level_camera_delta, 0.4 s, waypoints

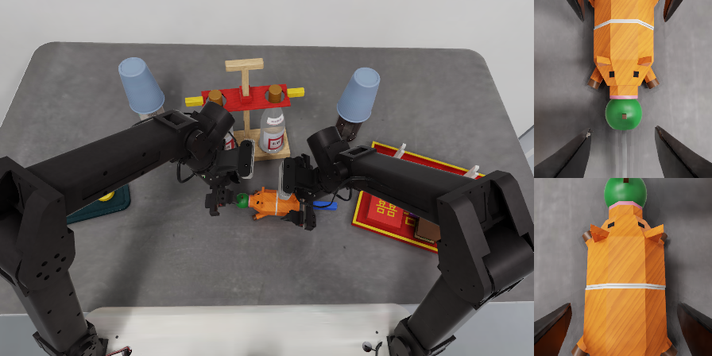R 65 710 308, -53 85 2, 5 0 100, 78. L -52 671 314, 37 93 -2, -5 -1 -100, 47. Camera 747, 3 89 46, 100 -3 0

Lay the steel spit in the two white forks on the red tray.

R495511500500500500459 L500500500500500500501
